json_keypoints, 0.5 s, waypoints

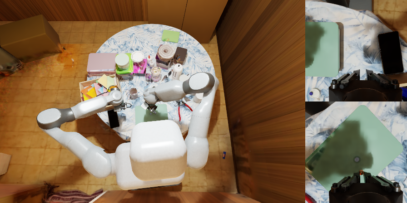R 372 -40 121, 0 0 -100, 70 71 0, 11. L 382 181 153, -1 0 -100, 0 100 0, 16. Camera 19 -28 1360, 32 -2 -95, -10 -99 -1
{"right": {"points": [372.1, -40.0, 241.5, 360.8, -51.6, 121.5, 383.0, -29.3, 121.4]}, "left": {"points": [382.7, 180.4, 273.5, 381.5, 199.0, 153.5, 381.6, 162.5, 153.4]}}

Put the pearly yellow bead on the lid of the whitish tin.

{"right": {"points": [497.6, -16.2, 198.1, 489.3, -27.0, 78.2, 506.5, -6.8, 78.1]}, "left": {"points": [382.5, 180.8, 273.7, 381.5, 200.1, 153.8, 381.6, 162.6, 153.7]}}
